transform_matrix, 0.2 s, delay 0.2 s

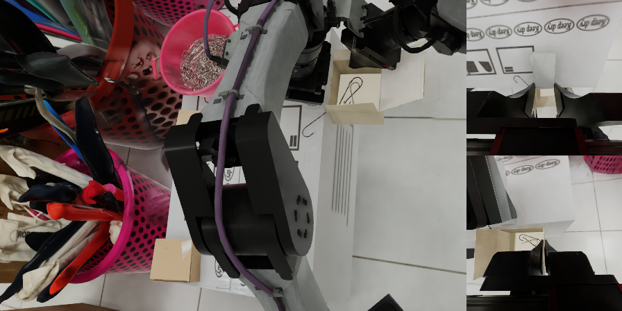R 355 -94 -28, 59 63 -50, 67 -73 -12, 2. L 348 -10 26, 29 33 -90, 67 -74 -5, 42. Camera 0 5 697, 46 20 -86, -55 -70 -46
right matrix: 0.443 0.675 0.590 0.355 0.267 -0.728 0.632 -0.094 0.856 -0.122 -0.503 -0.028; gripper: 0.002
left matrix: 0.679 0.674 0.292 0.348 0.592 -0.737 0.326 -0.010 0.434 -0.048 -0.899 0.026; gripper: 0.042

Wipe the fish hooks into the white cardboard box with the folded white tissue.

right gripper: 0.000
left matrix: 0.669 0.674 0.313 0.351 0.587 -0.738 0.333 0.015 0.456 -0.039 -0.889 0.053; gripper: 0.000
